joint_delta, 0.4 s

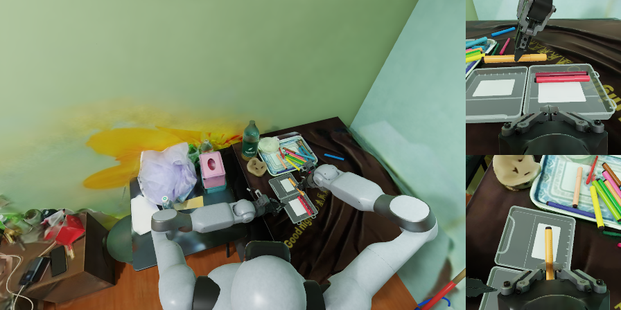R joints 57 44 -112 90 101 -36 -8, 592 -258 76, 38 18 -91, 59 -80 9, 11. L joints 2 -65 59 -92 -63 20 -7, 504 -200 24, 37 -78 -51, -90 -43 -1, 1. Camera -85 65 1187, 62 2 -78, 3 -100 0

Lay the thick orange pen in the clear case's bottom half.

R535378442642594528643494 L501501502500500502501501
